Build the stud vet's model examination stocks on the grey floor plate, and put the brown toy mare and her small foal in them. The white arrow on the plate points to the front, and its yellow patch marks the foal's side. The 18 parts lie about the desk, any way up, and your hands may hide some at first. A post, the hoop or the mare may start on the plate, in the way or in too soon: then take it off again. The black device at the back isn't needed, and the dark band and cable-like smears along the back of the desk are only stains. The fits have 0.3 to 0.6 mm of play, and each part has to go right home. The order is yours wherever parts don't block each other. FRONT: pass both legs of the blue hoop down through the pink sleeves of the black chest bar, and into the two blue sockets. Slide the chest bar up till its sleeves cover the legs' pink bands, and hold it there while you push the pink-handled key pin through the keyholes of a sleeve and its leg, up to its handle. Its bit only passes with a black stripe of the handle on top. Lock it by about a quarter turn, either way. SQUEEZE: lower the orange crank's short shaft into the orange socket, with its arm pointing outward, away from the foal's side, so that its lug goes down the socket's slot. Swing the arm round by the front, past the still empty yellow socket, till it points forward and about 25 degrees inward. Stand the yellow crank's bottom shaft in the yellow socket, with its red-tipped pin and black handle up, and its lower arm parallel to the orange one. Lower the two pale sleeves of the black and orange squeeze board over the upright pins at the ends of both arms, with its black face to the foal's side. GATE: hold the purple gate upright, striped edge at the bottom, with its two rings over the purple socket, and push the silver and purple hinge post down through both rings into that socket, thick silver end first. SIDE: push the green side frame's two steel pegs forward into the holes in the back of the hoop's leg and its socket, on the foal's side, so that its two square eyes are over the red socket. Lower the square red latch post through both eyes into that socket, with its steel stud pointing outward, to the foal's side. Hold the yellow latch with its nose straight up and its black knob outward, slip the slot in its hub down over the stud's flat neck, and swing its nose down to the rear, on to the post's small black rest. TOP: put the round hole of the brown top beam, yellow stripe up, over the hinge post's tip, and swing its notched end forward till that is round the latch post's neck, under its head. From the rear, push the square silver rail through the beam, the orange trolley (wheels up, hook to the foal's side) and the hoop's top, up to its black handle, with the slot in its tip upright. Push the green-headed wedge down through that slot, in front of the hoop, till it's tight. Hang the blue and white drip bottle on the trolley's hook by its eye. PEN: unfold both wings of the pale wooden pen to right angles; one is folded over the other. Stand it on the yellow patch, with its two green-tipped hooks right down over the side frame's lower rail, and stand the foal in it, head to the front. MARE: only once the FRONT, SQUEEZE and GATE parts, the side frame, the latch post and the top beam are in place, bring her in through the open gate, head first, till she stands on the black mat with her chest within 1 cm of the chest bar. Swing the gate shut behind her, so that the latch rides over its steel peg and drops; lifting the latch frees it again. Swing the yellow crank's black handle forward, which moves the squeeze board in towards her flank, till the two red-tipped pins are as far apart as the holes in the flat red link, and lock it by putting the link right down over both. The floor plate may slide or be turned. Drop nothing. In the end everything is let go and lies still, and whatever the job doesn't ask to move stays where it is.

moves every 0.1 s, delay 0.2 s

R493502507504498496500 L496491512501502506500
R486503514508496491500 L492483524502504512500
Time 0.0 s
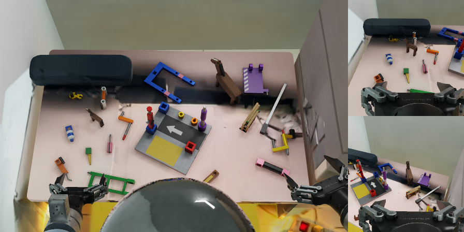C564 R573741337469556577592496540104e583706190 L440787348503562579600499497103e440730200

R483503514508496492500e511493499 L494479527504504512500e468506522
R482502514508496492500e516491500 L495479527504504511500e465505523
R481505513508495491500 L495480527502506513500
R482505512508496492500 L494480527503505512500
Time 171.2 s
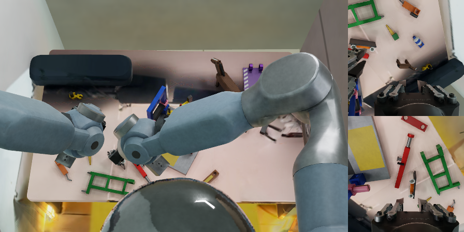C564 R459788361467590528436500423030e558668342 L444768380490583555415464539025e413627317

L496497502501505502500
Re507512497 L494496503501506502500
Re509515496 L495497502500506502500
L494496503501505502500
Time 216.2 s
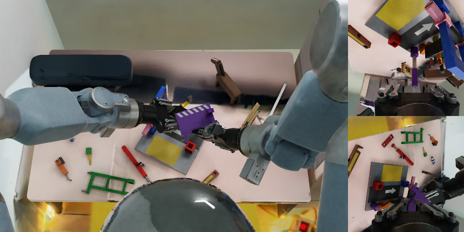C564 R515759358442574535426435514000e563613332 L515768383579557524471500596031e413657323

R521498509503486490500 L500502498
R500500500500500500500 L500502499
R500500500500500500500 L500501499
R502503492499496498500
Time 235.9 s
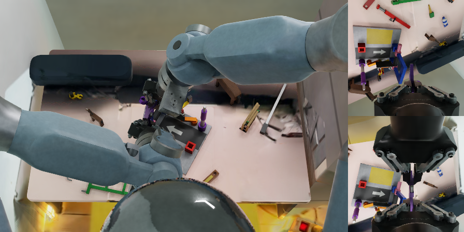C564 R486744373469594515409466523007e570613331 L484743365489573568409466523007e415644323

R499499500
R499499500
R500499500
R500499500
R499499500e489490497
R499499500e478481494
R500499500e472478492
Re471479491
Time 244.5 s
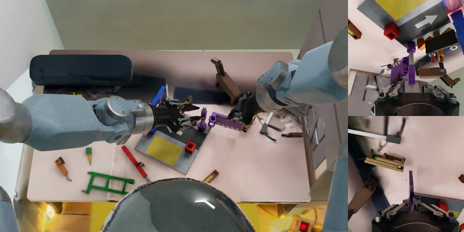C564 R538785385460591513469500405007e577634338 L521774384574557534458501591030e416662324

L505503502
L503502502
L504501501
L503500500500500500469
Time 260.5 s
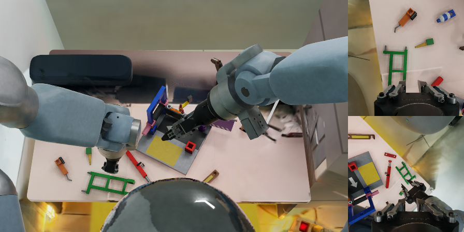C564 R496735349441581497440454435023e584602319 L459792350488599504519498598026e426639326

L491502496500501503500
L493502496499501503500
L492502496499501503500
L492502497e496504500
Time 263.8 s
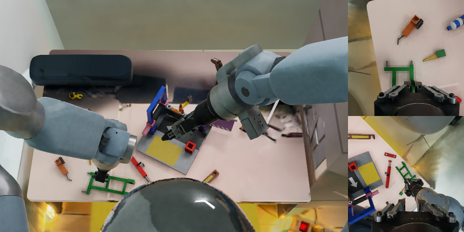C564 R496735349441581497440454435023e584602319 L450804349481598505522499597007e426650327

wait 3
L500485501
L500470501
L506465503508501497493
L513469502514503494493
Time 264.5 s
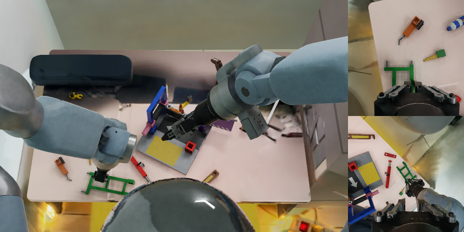C564 R496735349441581497440454435023e584602319 L450799349481598505522500597008e423647326

L517474494514504493493
L519475496515504493493e488484493
L519476496516504492493e493486494
L515476496517504493493
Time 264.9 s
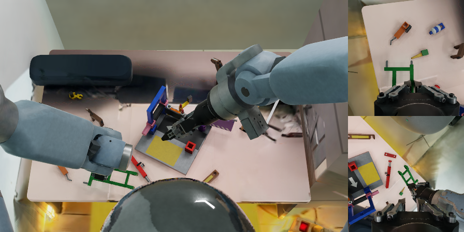C564 R496735349441581497440454435023e584602319 L457786352491594532525471592007e415640322

L513477494516504494493
L517478493515504493493e495502498
L520477495516504492493e502501501
L516476496516505493493
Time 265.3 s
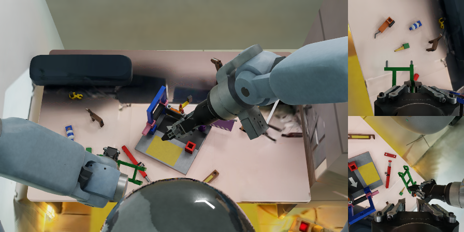C564 R496735349441581497440454435023e584602319 L464775353502583556526446580007e410640320

L519472494514505491493
L523467495512505488493e501494499
L528460497510506486493e510479500
L529455499509507486493
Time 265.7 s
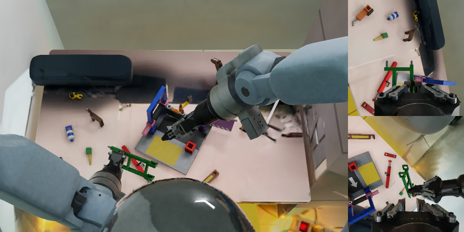C564 R496735349441581497440454435023e584602319 L472764353515569571522428566007e409639319

L530453500509507485493
L529453500509507485493e502479495
L516473500505504492493e508484499
L504492499
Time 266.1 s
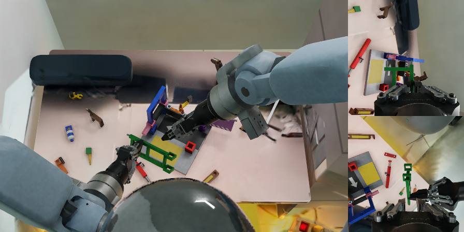C564 R496735349441581497440454435023e584602319 L485745354536553577511416553008e410633318

hold
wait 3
R496507500
R493513499
R494513498
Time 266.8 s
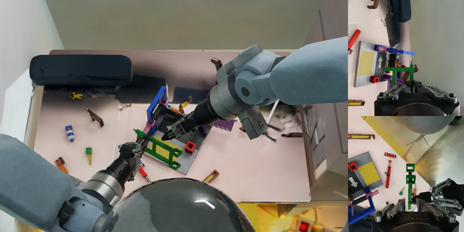C564 R495735350441580497440453435023e584602319 L486743354538551577511415552007e411630318

R494510499
R494508500
R495508499
R497505500
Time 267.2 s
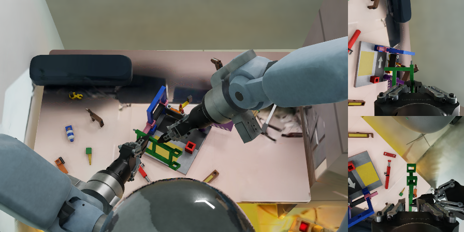C564 R493739349441580497440453435023e582605322 L486743354538552577511415552007e411630318

R498505500
R497506500
R496507499
R496506499
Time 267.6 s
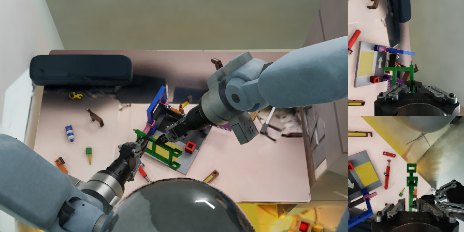C564 R491741349441580497440453435023e580606323 L486743354538551577511415551007e411630318

R497505499
R498503500
hold
R500501500500500500477
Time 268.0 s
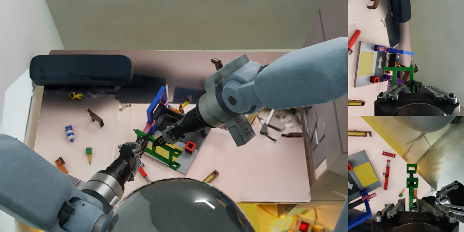C564 R490742349441580497440453435023e579607325 L486743354538551577511415551007e411630318

R500501499500500500477
R500501499500500500486
R501502500500500500493
R501502500500500500493
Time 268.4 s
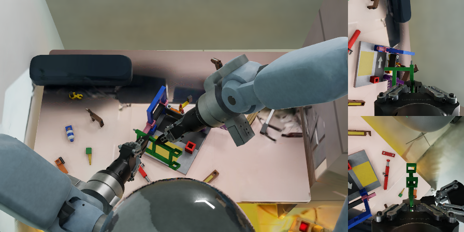C564 R490742349440580497440453435008e579607325 L486743354538551577511415551008e411630318

R501502499500500500493
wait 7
L500500500500500499514
L500500500500500499512
L500500501500500500509
R499498500
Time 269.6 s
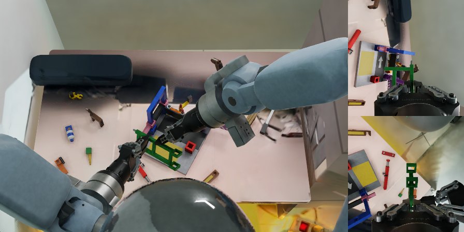C564 R491743349441580497440453435008e579607325 L486743354538551577511415551016e411630318

R499498501
R498498501
R498498501
R498498501 L493492490
R498498501 L487485478
R499498501 L484492485495493501500
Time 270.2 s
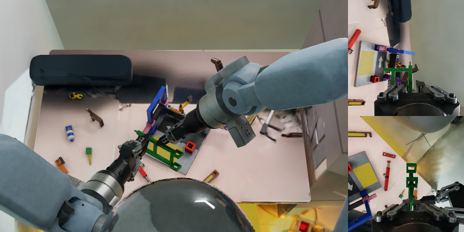C564 R491743349441580497440453435008e579607325 L485742353538551577511415551018e411629317

R499498501 L484503498490486503500e505485496
R503511508504498497493 L492501506491487502500e513484500
R508524515508496493493 L497501507493491501500
R511532517509496492493 L495502508494491501500
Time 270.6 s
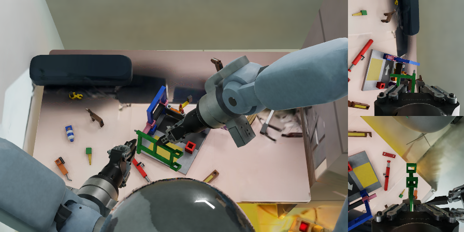C564 R491744350442581498440456433008e578608326 L478742350524561575505422562018e410625315

R507520510505498495493 L498501507497494501500e513490501
R508520510505498495493 L498501507497494501500e516488502
R510526515508497493493e492514510 L494503508494492502500
R512532516508497492493e492519513 L494503510494490502500
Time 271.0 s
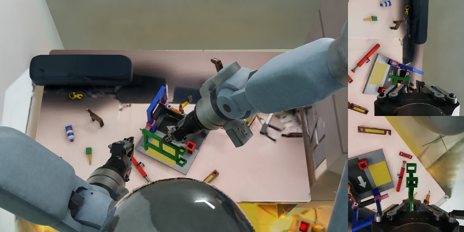C564 R495756356450586506440471426008e572612330 L475744352513569572498428569018e414620315

R504518509504498496493 L498499508497494501500
R504517511506497498493 L498502507496494501500e511491500
R508524517510496498493 L493504508494491502500e514489500
R513532516510496497493e502526511 L495502512495490501500
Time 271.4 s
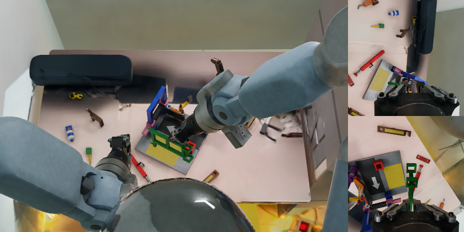C564 R497763361454588512442480421008e571618333 L472746353504574567492433574018e417618315

R513531516512495501493e511532510 L492504513492488502500
R511528519514494506493 L490507513490486503500e516491500
R514532515513495507493 L491504517492485503500e520490501
R513535514512496507493 L491504517492486503500
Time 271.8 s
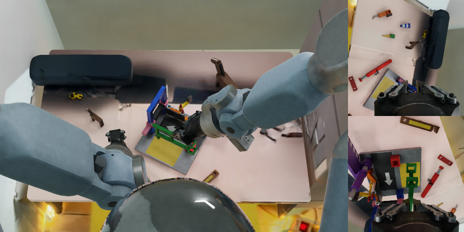C564 R501776370448582526450496413008e572630338 L467749357488583554478445580018e422615315

R510526508507497504493 L495502513495491502500
R507512504 L494503513494489501500e515496502
R501501504e509505498 L490508510490485502500e519497503
Re510504498 L486505520492484500500
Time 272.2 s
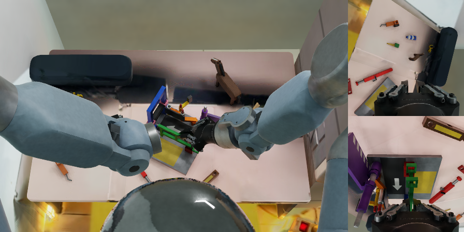C564 R504784372443576530453500412008e574640340 L465752359479588542467453582018e426613316

L486507519493483496500
L484510516494483492500
L485510516496484490500e489502498
L484510514497484489500e490500497
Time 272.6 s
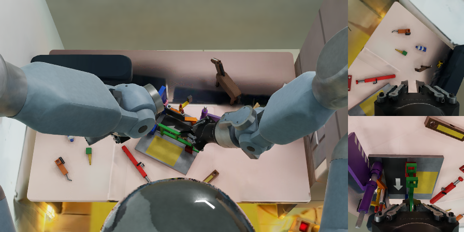C564 R504784372443576530453500411008e576641339 L459755366478594525443467575018e426614317

L484507515498484489500
L484508515497484488500
L485510513497484488500
L485510513497484488500e488505498
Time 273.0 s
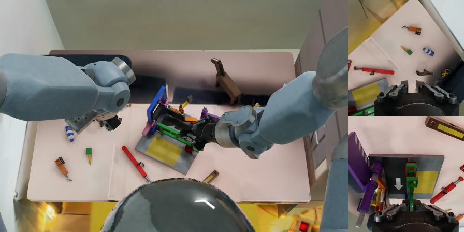C564 R504784373443576530453500412008e576641339 L454758370488598518426479563018e420616315

Re505502499 L485510512496484488500e493503499
Re506502499 L482508515497484489500
L483509515498484488500
L488507508498491493500e497504501
